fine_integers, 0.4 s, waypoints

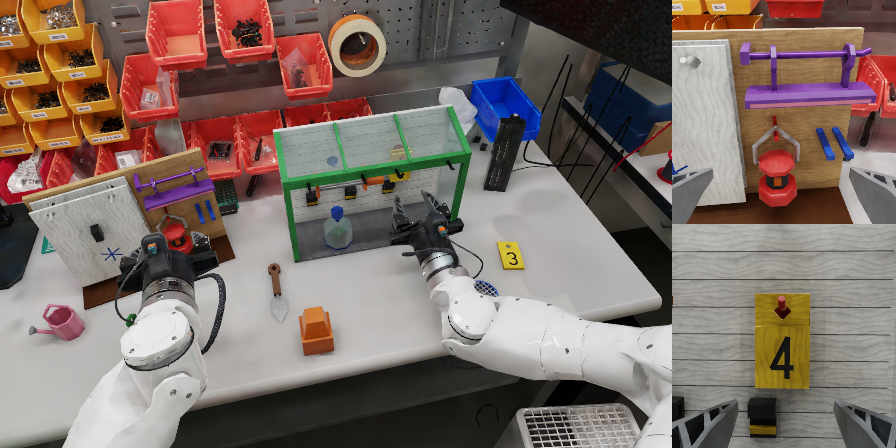R 668 -175 111, 98 15 11, 15 -99 0, 52. L 528 268 190, 93 22 -30, 23 -97 0, 73. Camera -8 10 774, 69 -3 -73, -8 -100 -3
66805,-17544,11137,-20157,-1590,-22548,5195,52785,26836,18990,-24107,-2791,-17681,7306

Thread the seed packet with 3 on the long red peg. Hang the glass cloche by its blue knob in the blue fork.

62054,-23967,11539,-24803,-1719,-17580,5209,56473,12461,15022,-24411,-2840,-17259,5636
